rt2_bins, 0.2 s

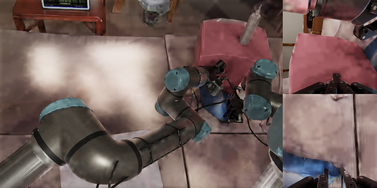R 551 -448 29, 0 0 -100, -100 4 0, 23. L 695 -420 149, 47 -80 -37, -19 32 -93, 0. Camera 47 31 868, 59 -12 -80, -5 -99 11

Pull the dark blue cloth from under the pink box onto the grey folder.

0 128 128 128 132 128 127 255 126 126 128 128 128 128 255
